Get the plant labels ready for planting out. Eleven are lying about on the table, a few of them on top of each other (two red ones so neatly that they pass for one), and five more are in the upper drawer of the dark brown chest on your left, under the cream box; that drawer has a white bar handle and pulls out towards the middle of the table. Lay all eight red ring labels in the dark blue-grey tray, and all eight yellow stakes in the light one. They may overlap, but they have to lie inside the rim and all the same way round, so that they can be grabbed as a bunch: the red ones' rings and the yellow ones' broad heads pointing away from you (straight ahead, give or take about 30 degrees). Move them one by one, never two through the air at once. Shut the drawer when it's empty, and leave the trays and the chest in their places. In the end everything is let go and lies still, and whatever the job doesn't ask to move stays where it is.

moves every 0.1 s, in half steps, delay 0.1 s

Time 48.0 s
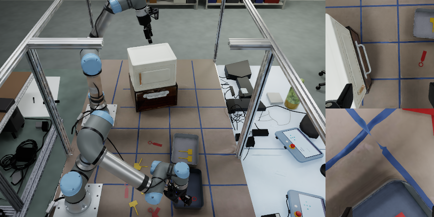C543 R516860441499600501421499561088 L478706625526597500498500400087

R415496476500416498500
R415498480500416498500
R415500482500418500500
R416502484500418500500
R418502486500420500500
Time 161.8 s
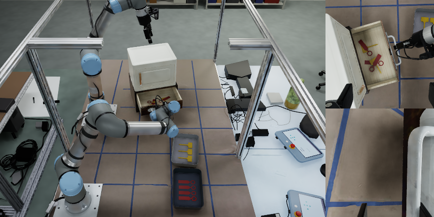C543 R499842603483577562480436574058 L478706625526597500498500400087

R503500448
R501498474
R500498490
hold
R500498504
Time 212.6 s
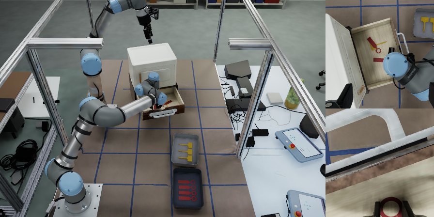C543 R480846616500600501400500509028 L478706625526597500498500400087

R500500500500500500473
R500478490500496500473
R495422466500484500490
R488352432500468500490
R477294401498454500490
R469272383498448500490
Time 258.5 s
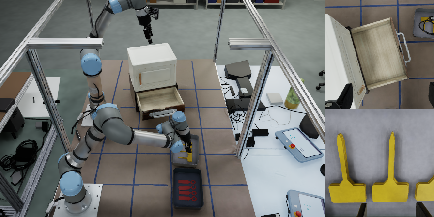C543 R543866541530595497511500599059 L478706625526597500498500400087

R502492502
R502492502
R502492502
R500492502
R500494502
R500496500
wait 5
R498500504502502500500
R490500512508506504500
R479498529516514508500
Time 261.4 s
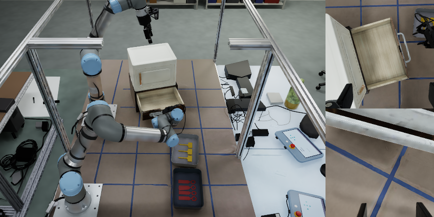C543 R509845581490584553590484540059 L478706625526597500498500400087

R455452541515526538500
R471468527511516526500
R482482516506510516500
R490490508504504508500
R494496504
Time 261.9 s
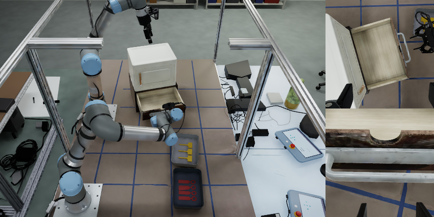C543 R502838586484577562596499527059 L478706625526597500498500400087

R496498502
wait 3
R497500524
R492500586498500500500
R479500671
R455502755
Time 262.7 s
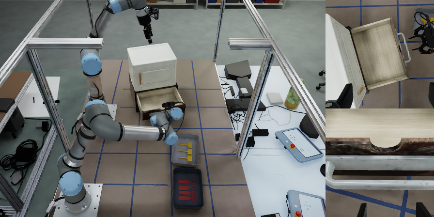C543 R501837590483576562596500527059 L478706625526597500498500400087

R458504723
R429504756
R413506751
R425506696
R431506664
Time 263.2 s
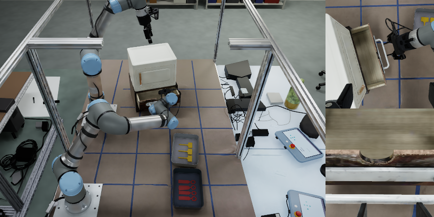C543 R494837625483577562596500527059 L478706625526597500498500400087

R453506605
R470504563
R483504534
R493504518
R496504510
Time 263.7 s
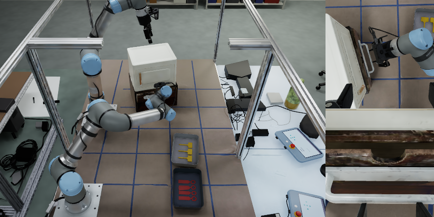C543 R487837641483577562596500527059 L478706625526597500498500400087

R498504506
R498504504
R500504502
R500504502
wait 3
R498500506
R495498518
R493498524
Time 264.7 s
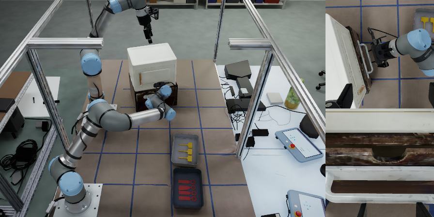C543 R487838642483577562596500527059 L478706625526597500498500400087

R495498522
R494498516
R496498510
R498500504
hold
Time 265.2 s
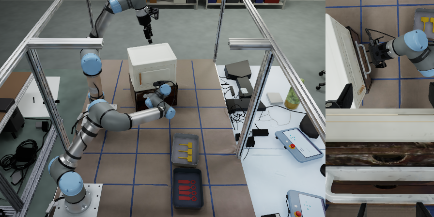C543 R486838645483577562596500527059 L478706625526597500498500400087

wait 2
R507478472
R524440415
R529420385
R529426395
R520446423
R511468454
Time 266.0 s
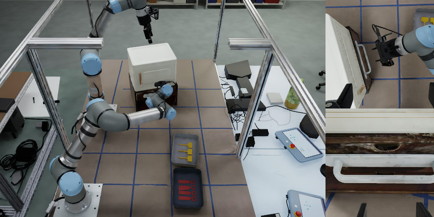C543 R489831635483577562596500527059 L478706625526597500498500400087

R505482476
R502490488
R500496498
hold
R500500504
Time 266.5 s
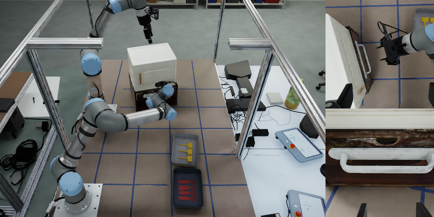C543 R490827630483577562596500527059 L478706625526597500498500400087

R500502506
R498502506
R498502506
R498502506
R498502506
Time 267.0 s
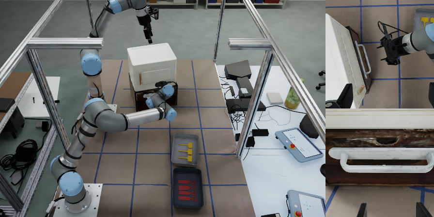C543 R490827630483577562596500527059 L478706625526597500498500400087

R498502506
R500502506
R500502506
R498502506
R498504506
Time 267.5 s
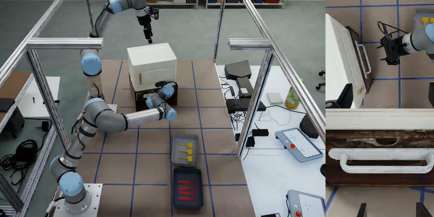C543 R490827630483577562596500527059 L478706625526597500498500400087

R498504504
R500504504
R500504502
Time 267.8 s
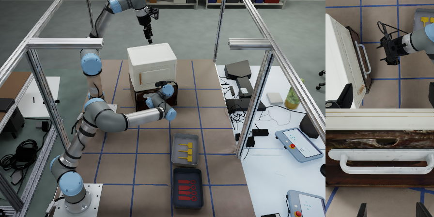C543 R490827630483577562596500527059 L478706625526597500498500400087

R500504502
R500504502
done
